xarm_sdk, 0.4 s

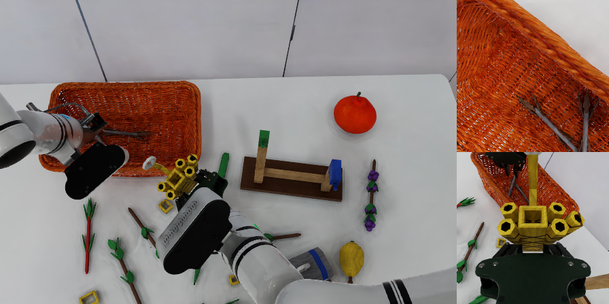R 403 52 156, 74 43 -52, 66 -64 39, 24. L 538 235 93, 53 -2 -85, -52 78 -34, 17. Camera 110 -6 764, 50 -1 -87, -2 -100 0
right.set_servo_cartesian([403.3, 51.5, 156.2, 142.9, -49.3, 75.5])
right.set_gripper_position(321)
left.set_servo_cartesian([538.3, 235.1, 92.5, -158.0, 23.4, -136.9])
left.set_gripper_position(223)

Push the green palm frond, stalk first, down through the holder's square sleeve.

right.set_servo_cartesian([403.3, 50.1, 155.6, 142.7, -49.2, 75.6])
right.set_gripper_position(0)
left.set_servo_cartesian([517.5, 232.0, 138.7, -159.4, 23.7, -141.0])
left.set_gripper_position(251)
